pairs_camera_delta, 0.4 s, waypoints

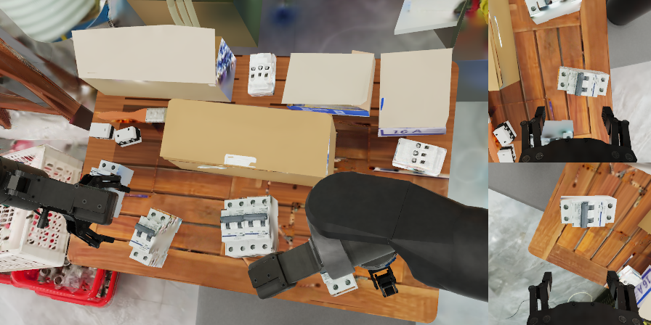R 168 119 688, 27 24 93, -34 -89 32, 71. L -200 79 815, 54 29 79, -27 95 -17, 72. Camera 866, -27 -24 -93

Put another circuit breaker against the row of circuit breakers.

R: position x=+0 y=+0 z=+0 rotation rx=+0.1 ry=+0.0 rz=+0.0 grip=+1 | L: position x=+3 y=+18 z=+4 rotation rx=+3.0 ry=-0.8 rz=+7.5
